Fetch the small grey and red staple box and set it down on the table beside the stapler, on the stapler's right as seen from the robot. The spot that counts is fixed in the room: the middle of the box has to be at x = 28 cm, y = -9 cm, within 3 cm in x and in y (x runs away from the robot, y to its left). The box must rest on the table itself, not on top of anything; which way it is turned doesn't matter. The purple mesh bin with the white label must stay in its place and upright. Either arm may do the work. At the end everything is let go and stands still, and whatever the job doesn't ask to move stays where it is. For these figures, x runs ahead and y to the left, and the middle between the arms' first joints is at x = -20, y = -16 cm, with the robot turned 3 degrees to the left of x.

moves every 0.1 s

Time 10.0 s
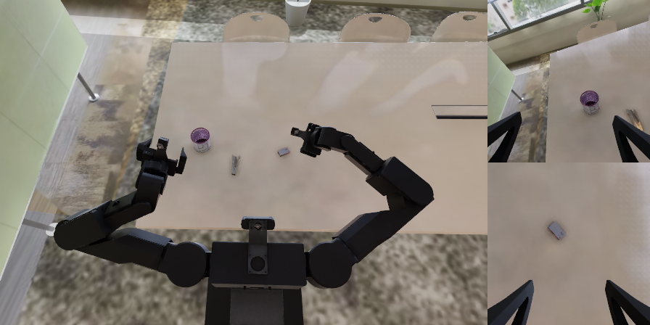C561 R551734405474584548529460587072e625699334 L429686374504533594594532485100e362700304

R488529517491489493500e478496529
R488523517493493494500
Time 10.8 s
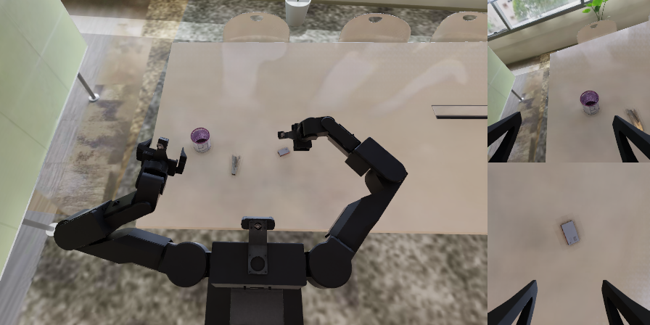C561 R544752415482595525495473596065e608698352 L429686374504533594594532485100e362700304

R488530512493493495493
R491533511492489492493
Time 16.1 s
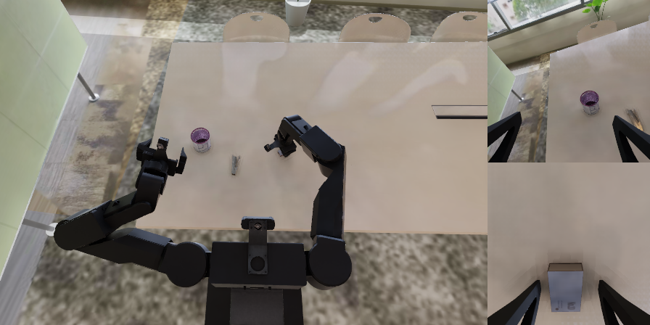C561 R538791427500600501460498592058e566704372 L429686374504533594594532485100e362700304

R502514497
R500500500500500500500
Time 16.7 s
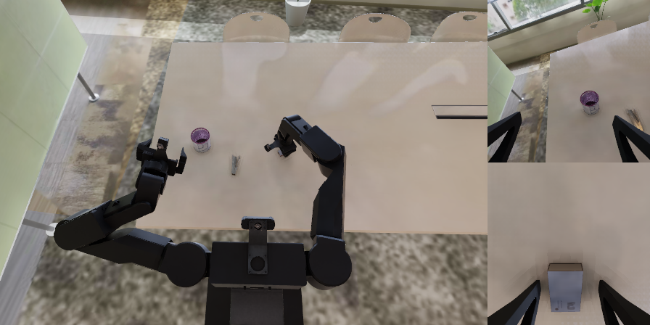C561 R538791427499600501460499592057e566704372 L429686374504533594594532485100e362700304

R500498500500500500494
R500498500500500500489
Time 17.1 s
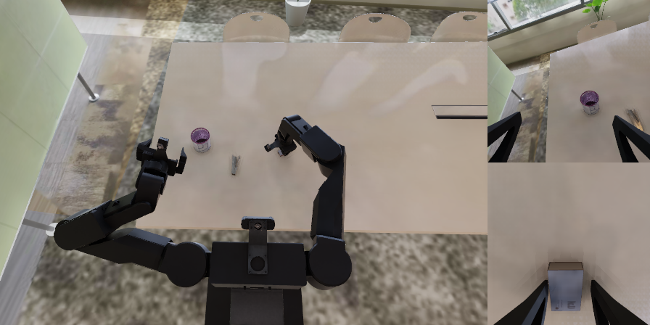C561 R538791427500600501460499592041e566704372 L429686374504533594594532485100e362700304

R500498500500500500489
R500498500500500501489
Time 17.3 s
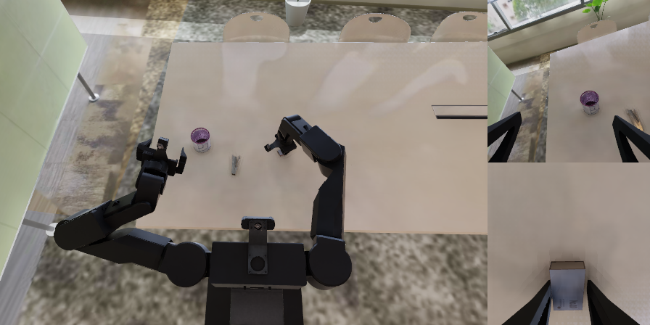C561 R538791427500600502460499592033e566704372 L429686374504533594594532485100e362700304

R499498500500500501489
R500499500500500500489
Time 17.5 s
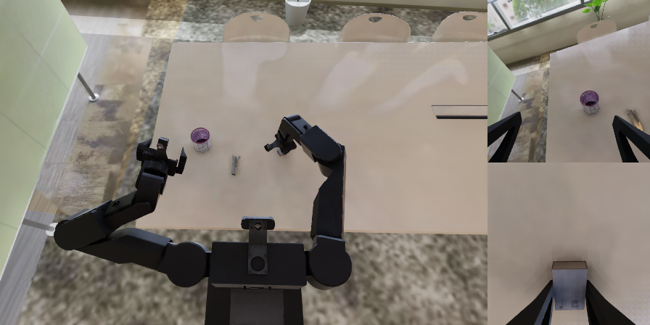C561 R538790427500600502460499592031e566704372 L429686374504533594594532485100e362700304

R500499500500500500494
R500500499500500500494
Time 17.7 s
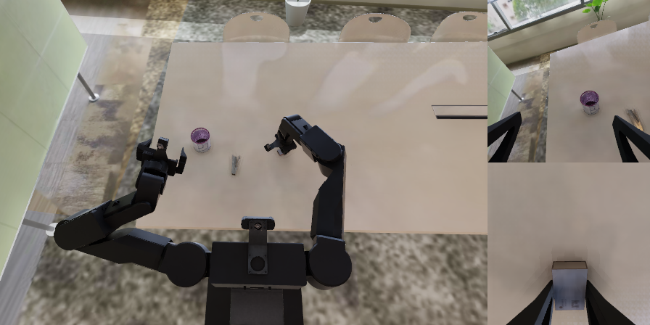C561 R538790427500600502460499592030e566704372 L429686374504533594594532485100e362700304

R500500500500500500494
R501500500500500500505
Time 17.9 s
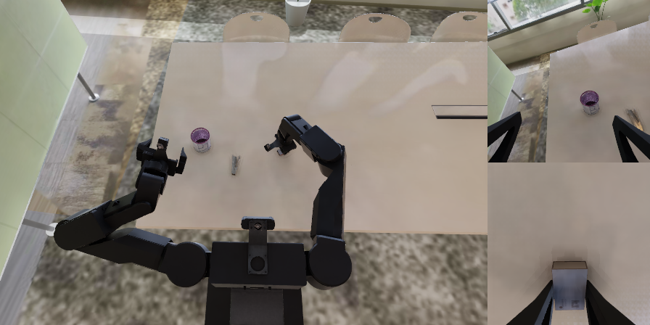C561 R538790427500600501460499592030e566704372 L429686374504533594594532485100e362700304

hold
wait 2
R498487499
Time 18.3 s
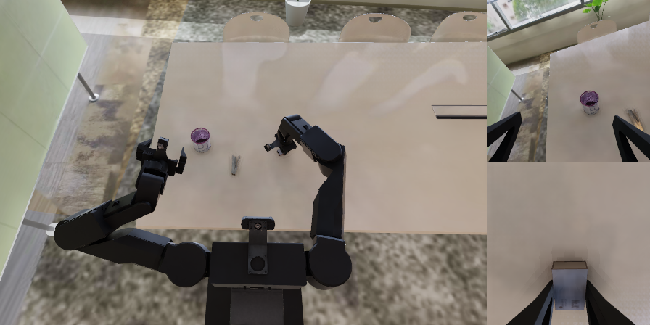C561 R538790427500600501460499592030e566703372 L429686374504533594594532485100e362700304

R496474498
R483470494
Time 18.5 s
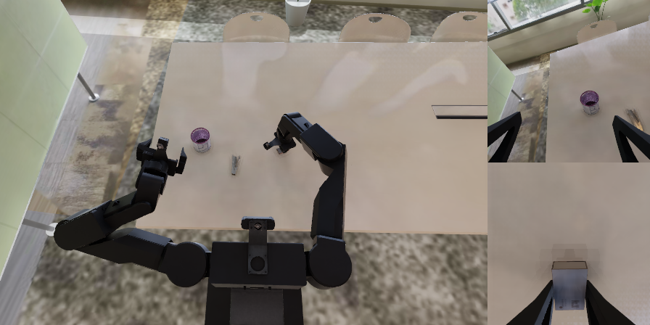C561 R537786426501600501460499592030e566702372 L429686374504533594594532485100e362700304

R475476489
R472486482
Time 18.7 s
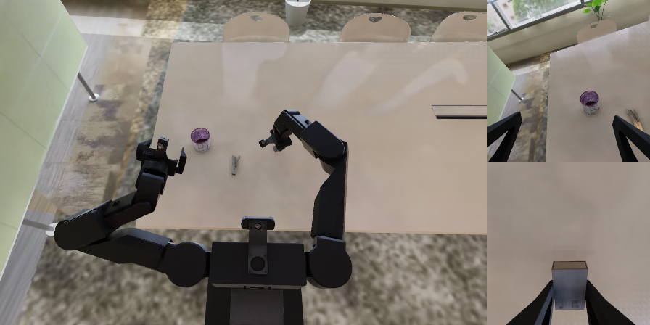C561 R530779425499600502462497592030e566697371 L429686374504533594594532485100e362700304

R483495486
R481498486499497499500
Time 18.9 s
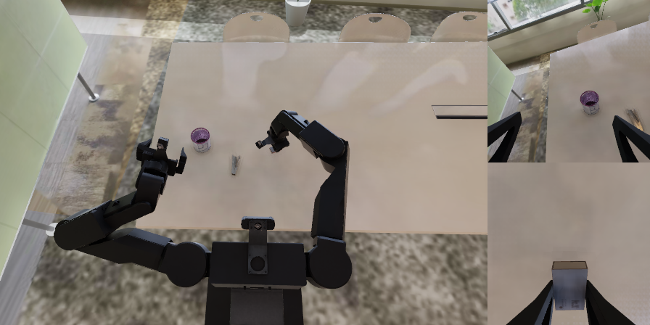C561 R528777423499600502462497592030e565695371 L429686374504533594594532485100e362700304

R473501484
R462500478498497499500
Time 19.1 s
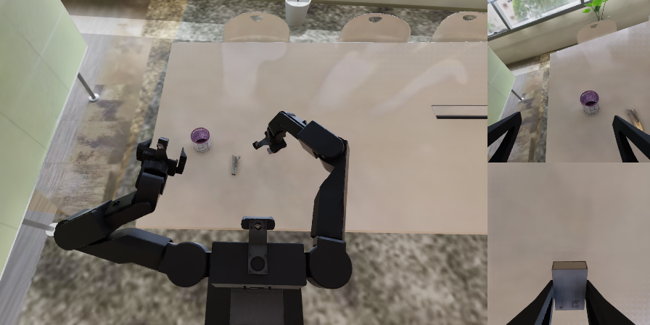C561 R523777420498600502463498593030e564694371 L429686374504533594594532485100e362700304

R470501482499496499500
R472504484499496498500
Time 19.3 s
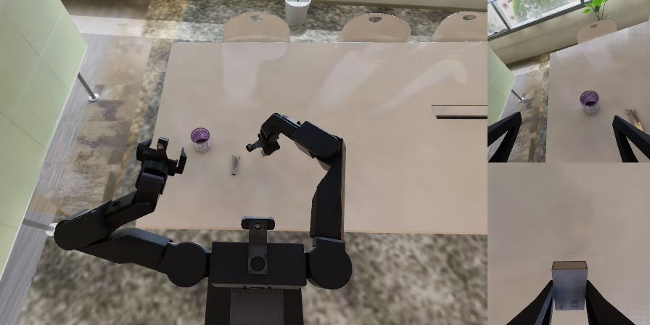C561 R517776418498600502461498592030e561693371 L429686374504533594594532485099e362700304

R472507482e491508503
R462507479e487510503
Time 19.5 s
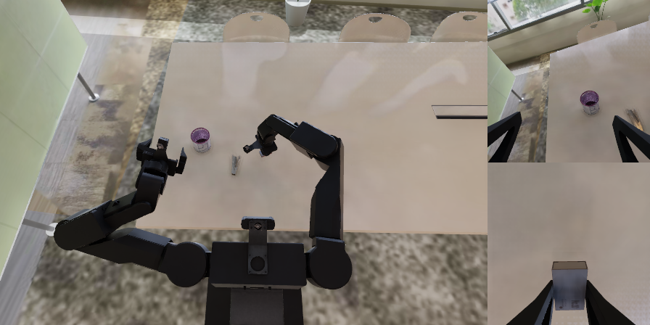C561 R513776416501600503463497593030e559693372 L429686374504533594594532485099e362700304

R465508479497497503500
R471516479497497501500
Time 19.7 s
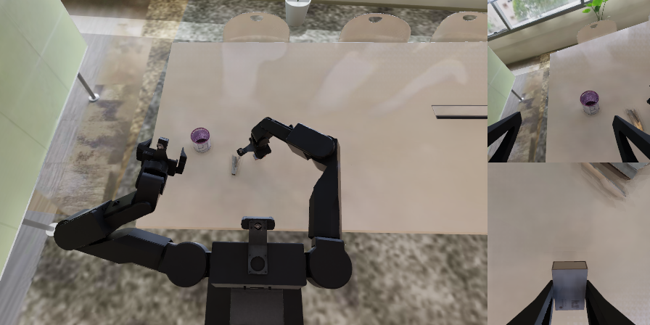C561 R507777414500600503462498592030e557695372 L429686374504533594594532485099e362700304

R473518482
R471520480498497500500
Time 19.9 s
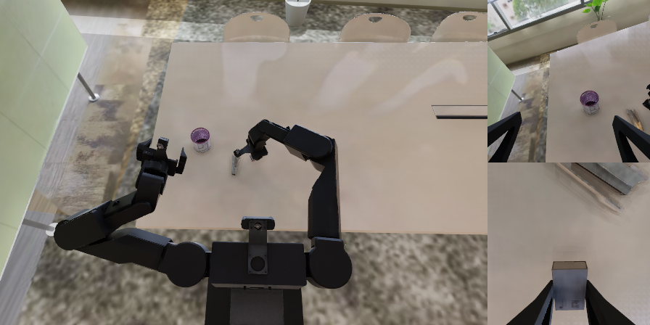C561 R503780412499600503463497593030e555696372 L429686374504533594594532485099e362700304

R473519479497496499500
R482513484498497499500e493515502
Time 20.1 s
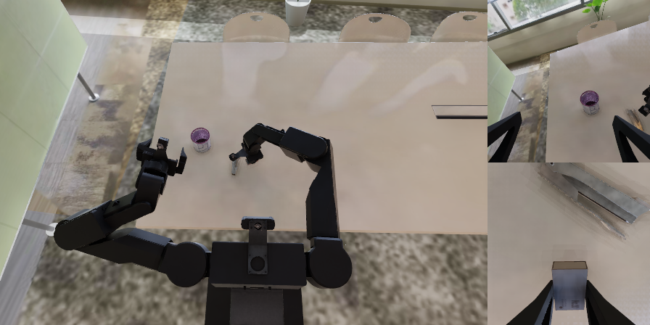C561 R499781410499600502461498592030e552697373 L429686374504533594594532485099e362700304

R490514490e499517502
R493517491498499502500
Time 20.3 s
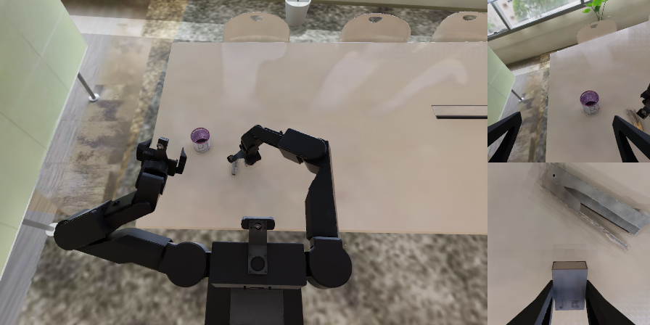C561 R497783409500600502460498592030e552700373 L429686374504533594594532485099e362700304

R497517493
R497514494
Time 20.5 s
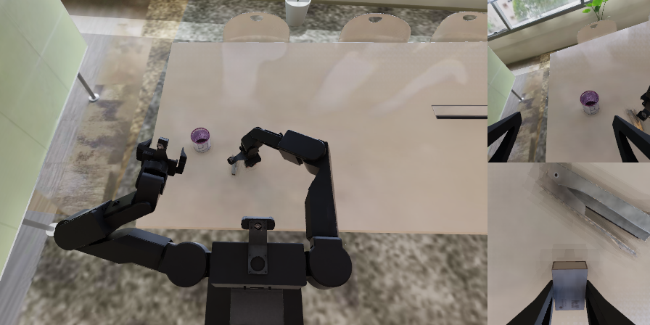C561 R497786408500600502460498592030e552702373 L429686374504533594594532485099e362700304

R497512495
R497512495
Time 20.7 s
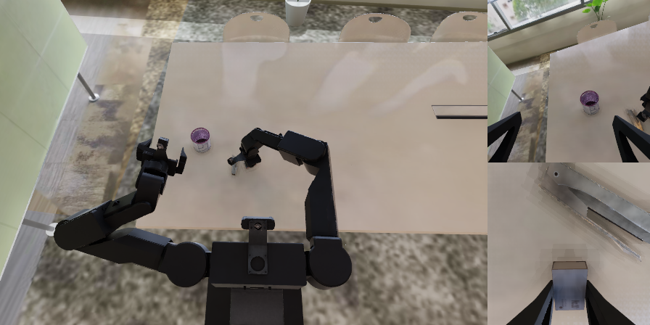C561 R497787408500600502460498592030e552703373 L429686374504533594594532485099e362700304

R496513495
R495512495
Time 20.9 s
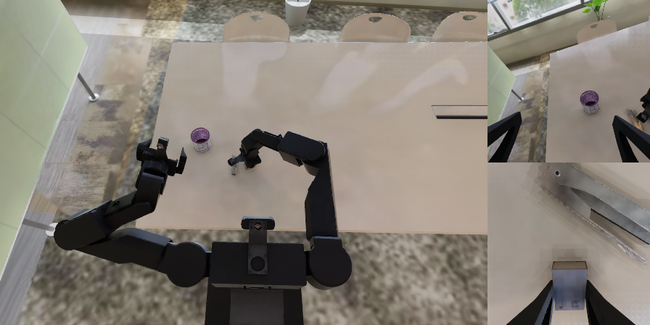C561 R497788408500600502460498592030e552704374 L429686374504533594594532485099e362700304

R495509495
R495506496
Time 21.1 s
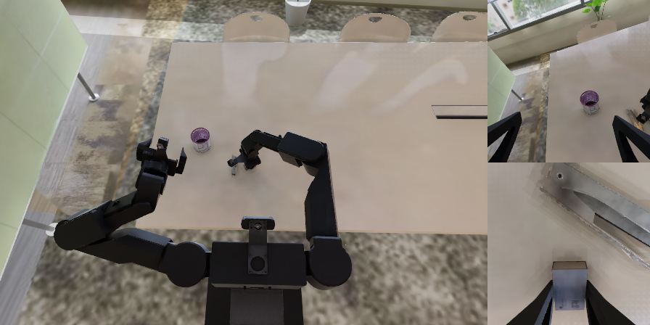C561 R497790407500600501460499592030e552705374 L429686374504533594594532485099e362700304

R496505497
R496505497
R496505497
R496505497
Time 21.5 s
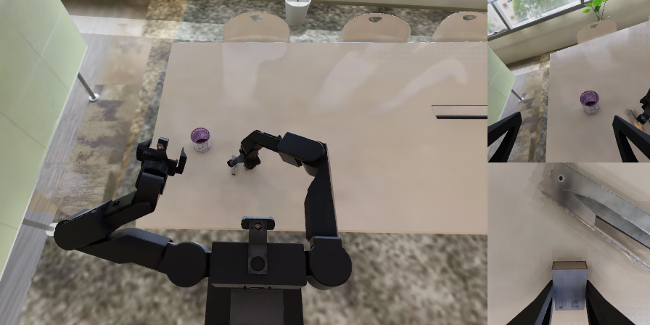C561 R496790407500600501460499591030e551705374 L429686374504533594594532485099e362700304

R497504497
hold
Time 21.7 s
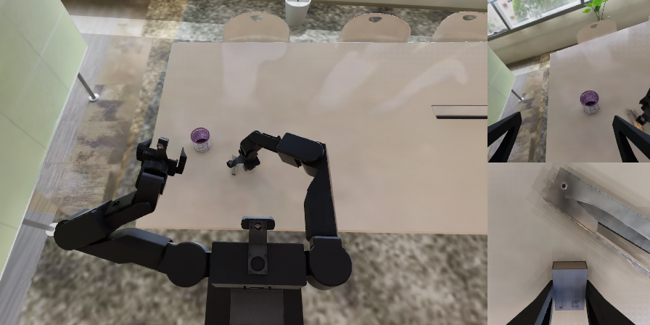C561 R496790406500600501459499591030e551705374 L429686374504533594594532485099e362700304

hold
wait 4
R500500499499500500514
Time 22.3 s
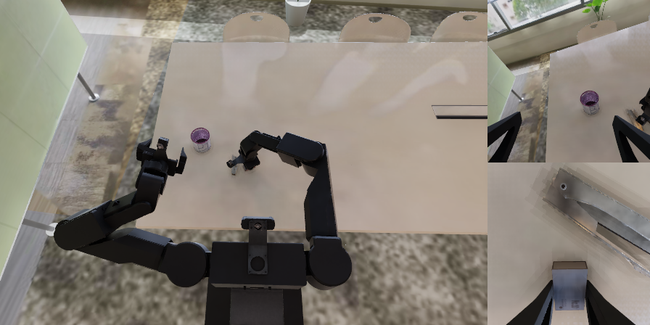C561 R496791406500600501459499591032e551705374 L429686374504533594594532485099e362700304

R500499500
R500495500500500500512
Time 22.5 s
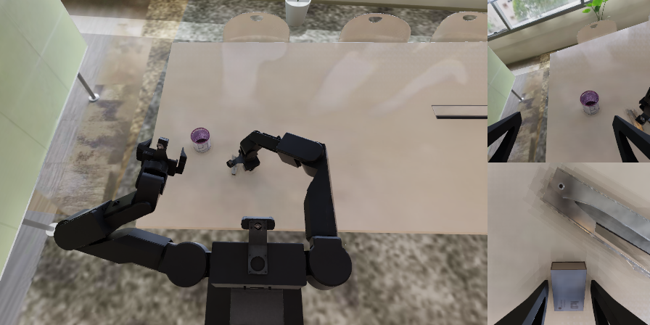C561 R496791407500600501460499591043e551706374 L429686374504533594594532485099e362700304

R500492500
R500481499
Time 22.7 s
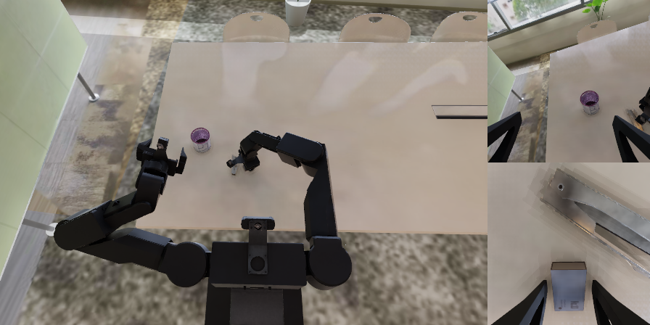C561 R496790406500600500460500592045e551705374 L429686374504533594594532485099e362700304

R501471501
R502452503
